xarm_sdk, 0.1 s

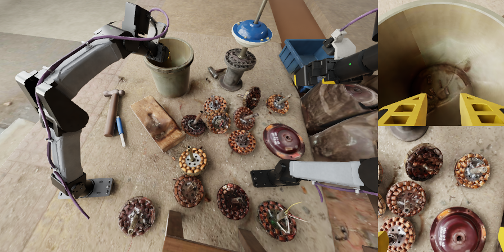R 277 -445 315, 46 -1 -89, 1 -100 1, 93. L 530 74 249, 68 -41 -61, -52 -86 0, 26. Camera -33 -5 617, 45 -5 -89, -5 -100 3
right.set_servo_cartesian([277.2, -444.6, 315.0, 179.1, -27.3, 1.2])
right.set_gripper_position(850)
left.set_servo_cartesian([529.7, 73.5, 248.9, 179.7, -52.2, -30.9])
left.set_gripper_position(235)

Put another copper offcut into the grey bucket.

right.set_servo_cartesian([277.2, -444.5, 315.2, 179.1, -27.3, 1.2])
left.set_servo_cartesian([478.4, 82.8, 289.2, 181.2, -46.0, -33.6])
left.set_gripper_position(239)
